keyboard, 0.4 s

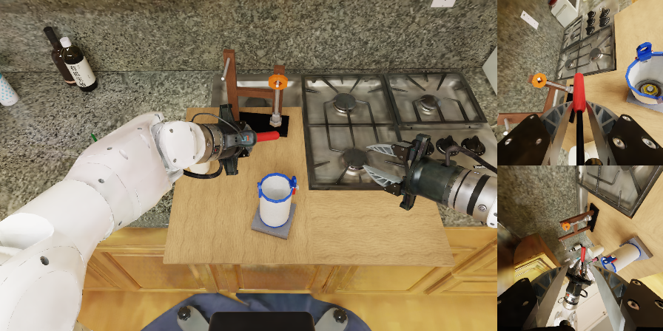R 222 566 401, -67 34 66, -4 87 -49, 43. L -16 632 509, 48 67 56, 7 61 -79, 21. Camera 877, -2 82 57, 100 3 0

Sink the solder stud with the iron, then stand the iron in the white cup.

R> f1 L> d48 r13 s18 i11 e11 l5 x21
